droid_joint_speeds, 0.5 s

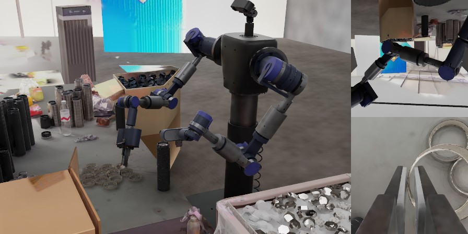R joints 139 -92 -104 -58 25 76 9, 599 10 121, 30 42 -86, 40 -87 -29, 6. L joints 61 94 -107 -104 -68 111 -127, 406 180 320, -9 -94 -34, 100 -9 0, 89. Camera 939 1675 974, -32 -88 -34, -94 34 0

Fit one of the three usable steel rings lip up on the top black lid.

[-0.05, -0.04, -0.03, -0.43, -0.03, 0.22, 0.48, 0.97, 0.00, 0.00, 0.00, 0.00, 0.00, 0.00, 0.00, 0.01]
